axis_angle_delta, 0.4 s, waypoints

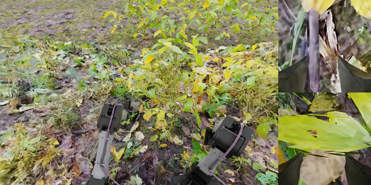R 215 -429 99, 65 -27 -71, -38 -93 0, 58. L 509 24 24, 52 -45 -73, -65 -76 1, 41. Camera -197 80 987, 71 -10 -69, -14 -99 0

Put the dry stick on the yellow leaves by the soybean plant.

right gripper: 5.1
left position: 0.1 -0.1 0.3; rotation: -0.90 -0.41 0.15 0.7; gripper: 4.2
